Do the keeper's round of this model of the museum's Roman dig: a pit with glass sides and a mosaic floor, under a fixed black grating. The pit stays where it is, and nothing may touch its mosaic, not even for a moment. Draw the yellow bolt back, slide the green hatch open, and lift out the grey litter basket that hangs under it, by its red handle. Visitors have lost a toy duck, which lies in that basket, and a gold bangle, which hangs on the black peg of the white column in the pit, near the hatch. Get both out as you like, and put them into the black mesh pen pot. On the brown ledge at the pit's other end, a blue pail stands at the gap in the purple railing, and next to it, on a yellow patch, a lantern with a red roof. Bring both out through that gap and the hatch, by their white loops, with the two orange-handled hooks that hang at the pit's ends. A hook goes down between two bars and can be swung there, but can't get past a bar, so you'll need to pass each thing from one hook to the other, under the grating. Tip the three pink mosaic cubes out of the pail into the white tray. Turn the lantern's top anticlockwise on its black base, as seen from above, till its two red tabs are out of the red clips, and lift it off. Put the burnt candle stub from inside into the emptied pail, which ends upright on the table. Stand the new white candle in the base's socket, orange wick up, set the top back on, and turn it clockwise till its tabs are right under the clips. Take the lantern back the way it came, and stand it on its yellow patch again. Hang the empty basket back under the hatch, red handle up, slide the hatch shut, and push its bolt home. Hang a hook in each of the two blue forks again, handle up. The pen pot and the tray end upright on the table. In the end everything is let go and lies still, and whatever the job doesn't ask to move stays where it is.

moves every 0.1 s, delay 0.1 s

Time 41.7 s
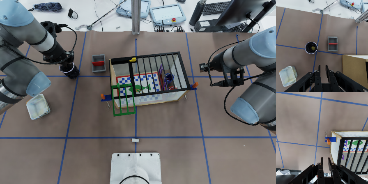C569 R583639332496595531401500487022 L419644336498599511599500514022

L585499429504500500500
L585499429504500500500
R497504489 L583499431503500501500
R493508479 L580499433503500501500
R489514465500499500500 L568501443
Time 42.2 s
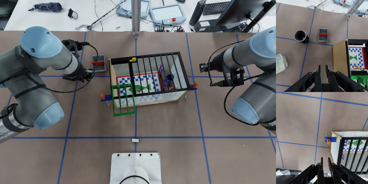C569 R583639332496595531401500487022 L442644318498599515599500514022

R485518455 L556502453502500500500
R488524462 L538510468
R491529473 L523518480
R495525484 L513518489
R497520491 L507516495
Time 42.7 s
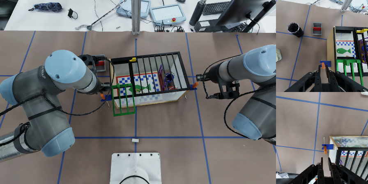C569 R580645322496595531401500486022 L457646305497599517599500514022

R499514496 L502512498
R499508498 L501507500
R500505499 L500504500
R500503499 L500502500
R500502499
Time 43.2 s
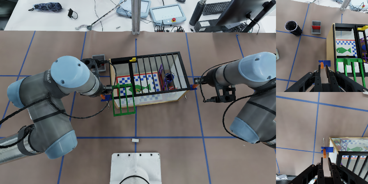C569 R579649321496595531401500486022 L458649304498599517599500514022

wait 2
R501510499 L498510501
R502518499 L497518502
R502527499 L497527502
R502533500 L497533502
R502527500 L498527501
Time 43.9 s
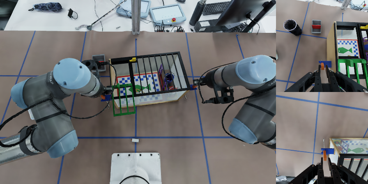C569 R580653320496595531401500486022 L458653304497599517599500514022

R501519500 L499519500
R501511500 L499511500
R501505500 L499505500
R500502500 L500503500
hold
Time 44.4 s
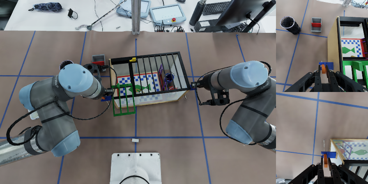C569 R580658320496595531401500486022 L457658304497599517599500514022

hold
hold
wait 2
R500500500500499500478 L500499500501500500478
R499500500500499500478 L501499500501500500478
R499500500500499500478 L501499500501500500478
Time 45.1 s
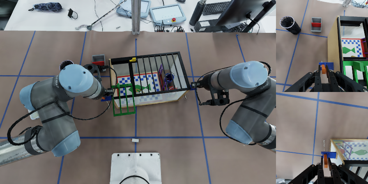C569 R580658320496595531401500486022 L457658304497598517599500514022

hold
R500500500500500500488 L501499500500500500488
R500500500500500501488 L500499500500500500488
R500500500500500501488 L500499500500500500488
R501491500 L499490500
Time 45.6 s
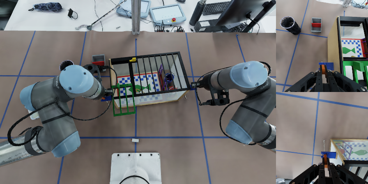C569 R580658320495595531401500485012 L457659304497598518599500514013

R502483500 L498482500
R516481502 L485480498
R530481505 L471480497
R536479506 L465478496
R538476506 L462476495
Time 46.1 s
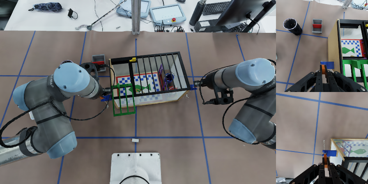C569 R584654321495595531401500485012 L454654303497598518599500514013

R528461504 L472461497
R518446502 L482447498
R511438501 L489439499
R507434501 L494434499
R504449500 L496449500
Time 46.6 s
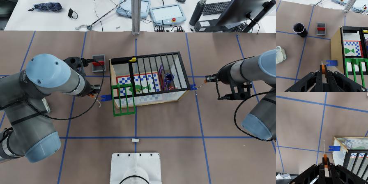C569 R591641322495595531401500485012 L447641303497598517599500515013

R503464500 L497464500
R502479500 L498479500
R501489500 L499489500
R500494500 L500494500
R500496500 L500496501
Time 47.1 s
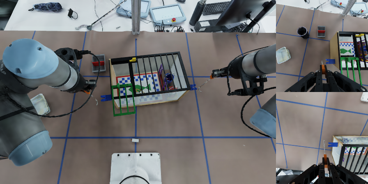C569 R591633322495595531401500485012 L446633302497598517599500515013

R500497500 L500498501
R500498500
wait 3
L500491502
L500483503
L499466506
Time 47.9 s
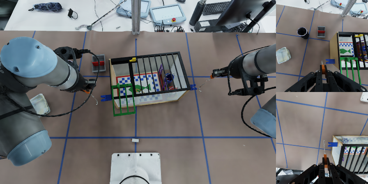C569 R591632322495595531401500485012 L446631303497598518599500514013

L499452508
L498436511
L498425513
L501426516500502500490
L505431518500504499490
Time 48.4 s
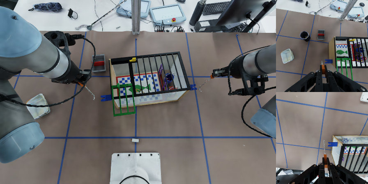C569 R591632322495595531401499485012 L446614306497598518599500514013

L514444523500507499490
L521455527499510498490
L532471534499515498490
L541483540499519497490
L553493549499524496490
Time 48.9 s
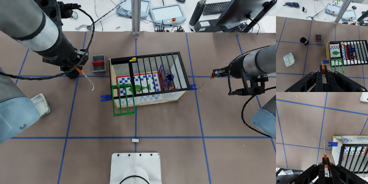C569 R591632322495595531401499485012 L451600313500598517600499506013

L562500556499528495490
L562504555499528495490
L558506552499526495490
L547513543499521494490
L537519536498517492490
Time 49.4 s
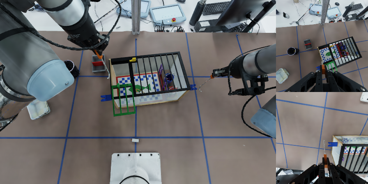C569 R591632322495595531401499485012 L468600328509598515598494479013

L524529526497511490490
L514538519496507488490
L505555515495504485490
L500569513494502482490
L501575510493501479490
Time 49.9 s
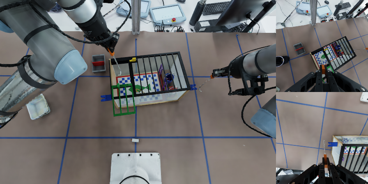C569 R591632322495595531401499485012 L475609336522597510593482468013

L503577508492500477490
L509574503491500475490
L514570501490500474490
L516564498489500472490
L517559496489500471490
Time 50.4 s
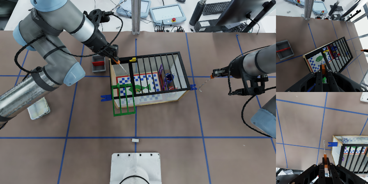C569 R591632322495595531401499485012 L478630339545589503586458470013

L515551494489500472490
L513545492490501473490
L508532492492501480490
L505521493495501487490
L503512495497501493490
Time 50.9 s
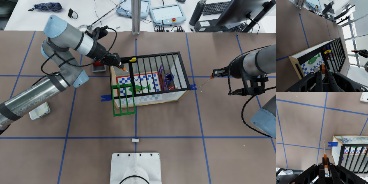C569 R591632322495595531401499485012 L483645338568573495570433476013

L502507496498500497490
L502504498
L501503498
L501502498
L501502499
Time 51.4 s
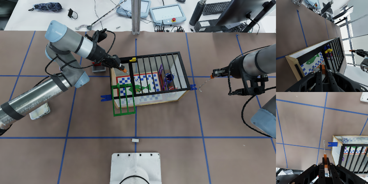C569 R591632322495595531401499485012 L483646338571570494567430477013

L501502499
L501502499
L501502499
L501502499
L501502498
L501502499
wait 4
L500497495501500502490
L501495490501500504490
L502492480503500507490
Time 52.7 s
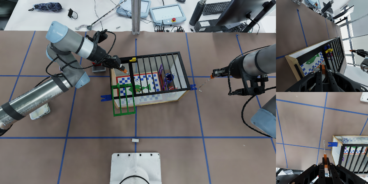C569 R591632322495595531401499485012 L484647337571571493568430477013

L502490472504500510490
L502490471504500510490
L501490474503501509490
L496491482501501504490
L493492490500501500490
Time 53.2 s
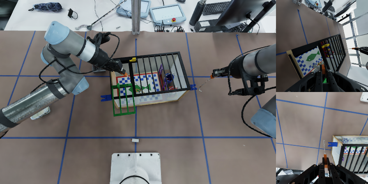C569 R591632322495595531401499485012 L485644330565576496573437475013

L487490497498500494490
L482488502496500490490
L479487507496500487490
L477488508495500487490
L481491509496500489490
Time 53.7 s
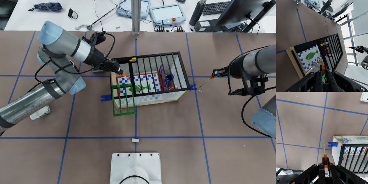C569 R591632322495595531401499485012 L481641329570571493568431476013

L485494508497500492490
L489498514498500493490
L493501520498500494490
L494503525498500494490
L495505527498500494490
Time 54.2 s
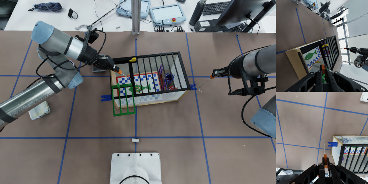C569 R591632322495595531401499485012 L478640332575565491562425478013

L496503522499500496490
L497502515
L498500509
L498500505
L498499503
